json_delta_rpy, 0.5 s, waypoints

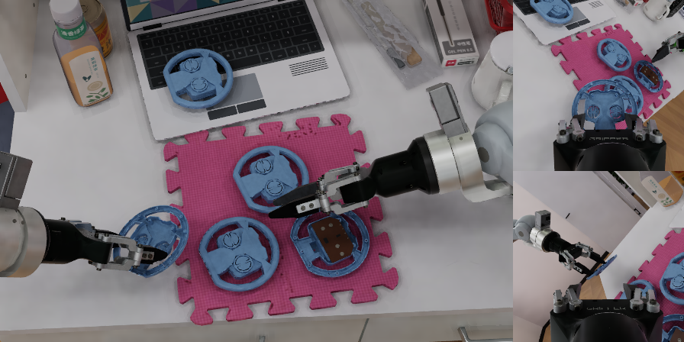R 515 -24 135, -4 96 -26, 61 -19 -77, 67. L 503 146 91, 21 -62 -76, -56 -71 42, 63. Camera 86 59 1007, 48 -6 -87, -13 -99 0

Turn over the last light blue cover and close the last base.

{"right": {"position": {"x": -2.7, "y": -22.5, "z": 25.5}, "rotation": {"roll": 11.0, "pitch": 24.6, "yaw": -18.7}, "grip": 0.74}, "left": {"position": {"x": 4.9, "y": -77.3, "z": 40.3}, "rotation": {"roll": -27.6, "pitch": 18.5, "yaw": -0.1}, "grip": 0.51}}
